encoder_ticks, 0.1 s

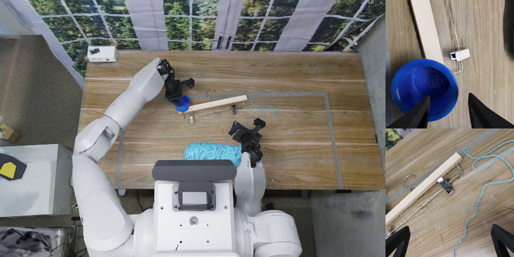R joints 25 3 -5 129 -44 -47 -30, 443 -236 128, 77 1 -63, -33 -85 -41, 89. L joints 50 26 -62 -68 -5 36 91, 587 51 87, -39 -35 -85, -91 2 41, 43. Camera 48 10 1371, 30 -1 -95, -1 -100 1
2328,2077,1996,3517,1550,1513,1701,89,2619,2349,1340,1276,1986,2460,3087,43

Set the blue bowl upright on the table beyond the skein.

2328,2077,1996,3517,1550,1513,1701,89,2617,2349,1308,1273,2013,2461,3058,44
